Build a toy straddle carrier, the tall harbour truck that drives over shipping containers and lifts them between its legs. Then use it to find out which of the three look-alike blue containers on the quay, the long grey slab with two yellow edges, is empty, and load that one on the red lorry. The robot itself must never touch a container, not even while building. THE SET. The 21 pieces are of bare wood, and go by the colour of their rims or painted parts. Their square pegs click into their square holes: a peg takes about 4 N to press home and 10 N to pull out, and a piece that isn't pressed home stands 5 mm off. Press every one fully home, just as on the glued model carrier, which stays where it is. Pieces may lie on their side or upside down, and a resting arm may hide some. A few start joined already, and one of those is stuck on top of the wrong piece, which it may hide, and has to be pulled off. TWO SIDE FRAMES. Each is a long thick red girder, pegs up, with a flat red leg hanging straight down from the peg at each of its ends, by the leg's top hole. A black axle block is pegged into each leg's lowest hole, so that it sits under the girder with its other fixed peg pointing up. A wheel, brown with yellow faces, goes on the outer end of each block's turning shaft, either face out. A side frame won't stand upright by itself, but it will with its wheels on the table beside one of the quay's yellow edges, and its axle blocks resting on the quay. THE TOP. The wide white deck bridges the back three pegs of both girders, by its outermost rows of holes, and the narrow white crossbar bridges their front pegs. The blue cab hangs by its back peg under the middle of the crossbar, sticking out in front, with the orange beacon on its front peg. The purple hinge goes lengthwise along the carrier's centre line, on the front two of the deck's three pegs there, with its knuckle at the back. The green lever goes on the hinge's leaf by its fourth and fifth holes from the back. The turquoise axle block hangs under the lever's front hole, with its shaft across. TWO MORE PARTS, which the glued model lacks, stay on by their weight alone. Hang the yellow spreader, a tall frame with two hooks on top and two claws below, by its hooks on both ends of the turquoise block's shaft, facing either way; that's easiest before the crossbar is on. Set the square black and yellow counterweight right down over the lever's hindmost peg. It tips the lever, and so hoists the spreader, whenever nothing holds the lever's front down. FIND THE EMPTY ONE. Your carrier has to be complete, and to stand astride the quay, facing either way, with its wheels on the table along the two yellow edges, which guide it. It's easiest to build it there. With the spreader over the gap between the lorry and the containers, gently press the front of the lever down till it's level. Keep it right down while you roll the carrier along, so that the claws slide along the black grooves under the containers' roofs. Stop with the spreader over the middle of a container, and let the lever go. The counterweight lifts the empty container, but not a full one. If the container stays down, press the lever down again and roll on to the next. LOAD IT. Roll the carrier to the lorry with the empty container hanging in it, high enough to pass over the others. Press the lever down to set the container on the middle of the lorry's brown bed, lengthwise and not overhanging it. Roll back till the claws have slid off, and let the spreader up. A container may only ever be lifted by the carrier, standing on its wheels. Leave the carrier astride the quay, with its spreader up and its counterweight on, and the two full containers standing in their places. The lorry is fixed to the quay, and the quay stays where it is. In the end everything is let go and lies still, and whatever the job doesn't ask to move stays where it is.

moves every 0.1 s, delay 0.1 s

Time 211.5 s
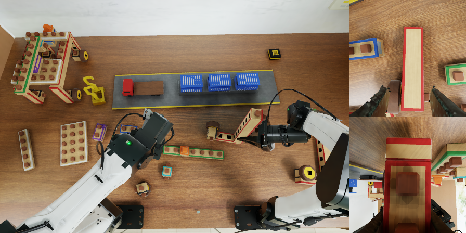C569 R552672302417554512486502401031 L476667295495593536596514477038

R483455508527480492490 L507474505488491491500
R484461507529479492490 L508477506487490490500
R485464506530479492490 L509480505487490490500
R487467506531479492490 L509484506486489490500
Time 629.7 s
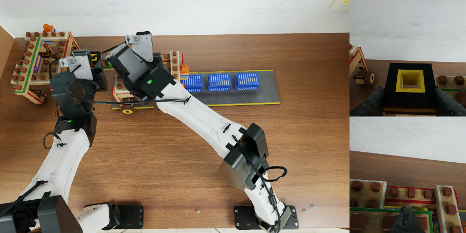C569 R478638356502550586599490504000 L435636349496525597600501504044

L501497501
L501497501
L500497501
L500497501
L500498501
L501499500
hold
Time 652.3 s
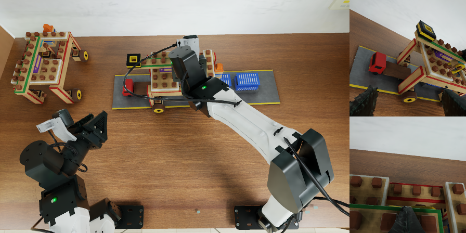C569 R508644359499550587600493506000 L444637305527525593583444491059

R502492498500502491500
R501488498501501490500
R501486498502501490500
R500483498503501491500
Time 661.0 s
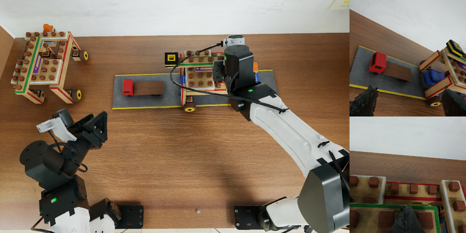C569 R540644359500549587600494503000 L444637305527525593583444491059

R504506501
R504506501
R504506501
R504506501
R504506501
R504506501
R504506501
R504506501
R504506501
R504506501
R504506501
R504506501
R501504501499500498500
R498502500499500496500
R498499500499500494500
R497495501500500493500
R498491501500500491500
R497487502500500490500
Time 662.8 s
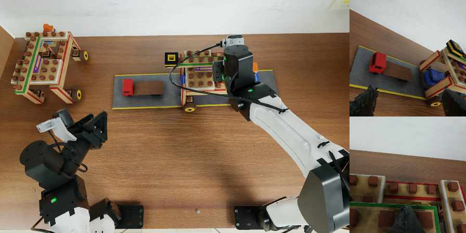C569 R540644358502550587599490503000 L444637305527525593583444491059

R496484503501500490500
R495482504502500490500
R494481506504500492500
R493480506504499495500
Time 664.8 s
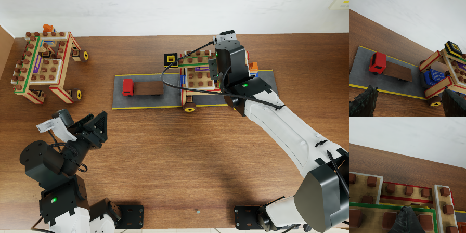C569 R538641359508550586597477504000 L444637305527525593583444491059

R501496500
R501496500
R501496500
R501497499
R501497499
R501497499
R501497499
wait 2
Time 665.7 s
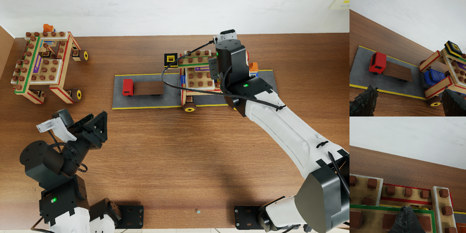C569 R538640359508550586597477504000 L444637305527525593583444491059

hold
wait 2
R501504501500500507500
R503506502500500515500
R503514500499500515500
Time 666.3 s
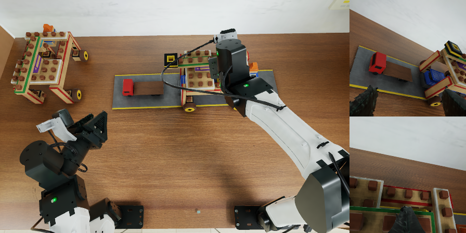C569 R538638360506547588598482504000 L444637305527525593583444491059

R505525498497500511500
R502531496495499507500
R501530496495499505500
R502524497495499504500
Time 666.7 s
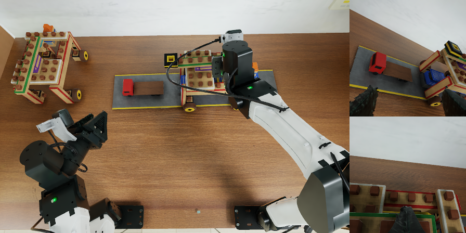C569 R539640360502546589599490503000 L444637305527525593583444491059

R502521497495500502500
R502520497495500502500
R502520497496500501500
R502520497496500501500
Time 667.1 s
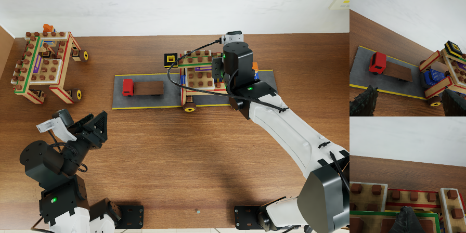C569 R539640360501547589600492503000 L444637305527525593583444491059

R502520497495500501500
R502516498496500501500
R501512499497500500500
R501511499
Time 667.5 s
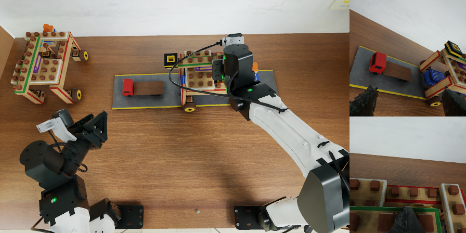C569 R539643359501548588600493503000 L444637305527525593583444491059

R501510499
R501510499
R500509499
R500508499
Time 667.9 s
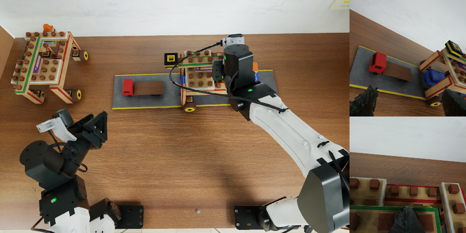C569 R540643359501548588600493503000 L444637305527525593583444491059

R500507500
R499506500
R499505500
R499504500
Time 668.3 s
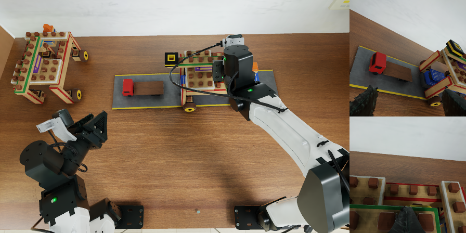C569 R540644359501549587600493503000 L444637305527525593583444491059

R499504500
R499504500
R499504500
R499504500
R499504500
R499504500
R499504500
R499504500
R501505499
R502506499498499499500
R506506499
R510506499
R516506500
R522506499
R529506499
R534506498498501497500
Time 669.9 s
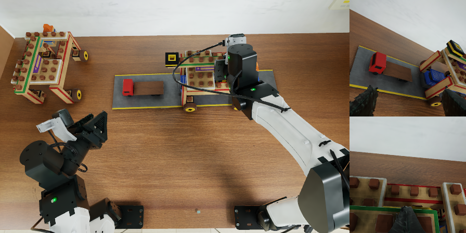C569 R542644360498549587600495505000 L444637305527525593583444491059

R535506498498501497500
R533506497498501497500
R531506496498500497500
R530506496499500497500
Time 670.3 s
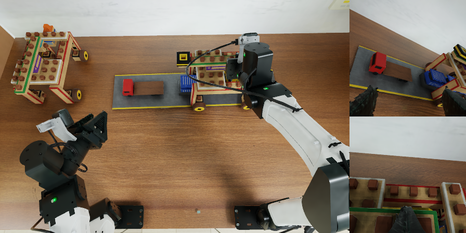C569 R551644361499549587600495504000 L444637305527525593583444491059

R530506496
R530506496498500498500
R528506496498500498500
R526506496498500498500
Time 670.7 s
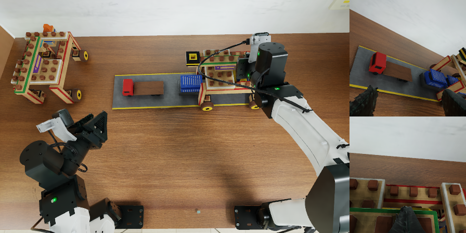C569 R558644361499548588600495504000 L444637305527525593583444491059

R524506496498500497500
R521506496498500497500
R517506496498500497500
R514506495498501497500
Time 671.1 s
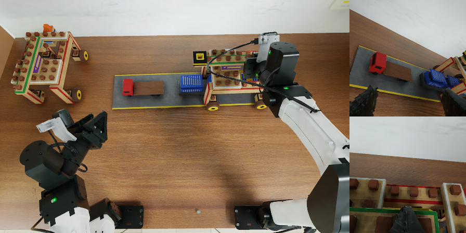C569 R563644361498549587600495505000 L444637305527525593583444491059

R511506495498501497500
R510506495498501497500
R510506495498501498500
R510506495498502498500
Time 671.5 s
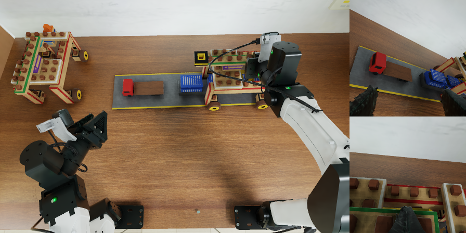C569 R564644361498549587600495506000 L444637305527525593583444491059

R510506495498502498500
R510506495498502497500
R510506495498502497500
R510506495498502497500
R510506495498502498500
R510506495498502498500
R510506495498502497500
R510506495498502497500
R510506495498502498500
R510506495498502498500
R510506495498502498500
R504504495498502496500
R498502495498503495500
R498499495499503493500
R500494496499503491500
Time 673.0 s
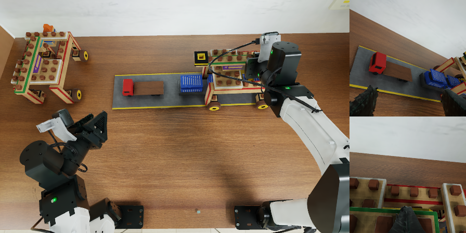C569 R564644361499549587600494505000 L444637305527525593583444491059

R500491496499501490500
R499487497500501490500
R498484497501500490500
R497482498502500490500
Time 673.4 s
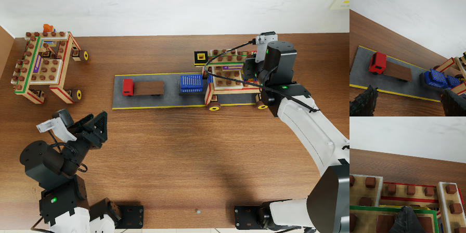C569 R564644361504550586599487503000 L444637305527525593583444491059

R497481499502500491500
R496480499503500493500
R497480500503499495500
R497481500503499497500
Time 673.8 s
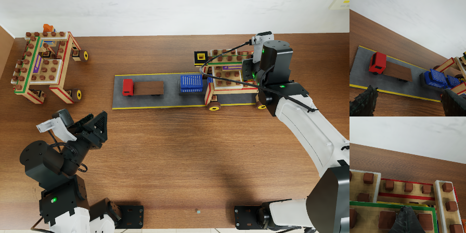C569 R564644360508552585598480503000 L444637305527525593583444491059

R497481500504499498500
R497481500504499498500
R497481500504499498500
R497481500504499498500
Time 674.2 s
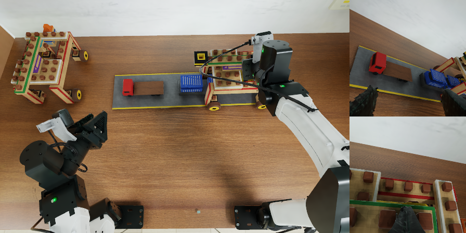C569 R564644360508552585598479503000 L444637305527525593583444491059

R497481501504499499500
R497482501504499500500
R498482501505500500500
R499483501505500501500
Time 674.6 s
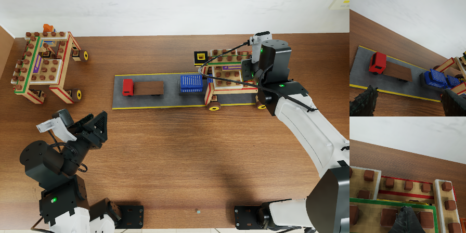C569 R563644359509553584597477504000 L444637305527525593583444491059

R499484501505500501500
R501486502504500501500
R501491502503500501500
R501494502
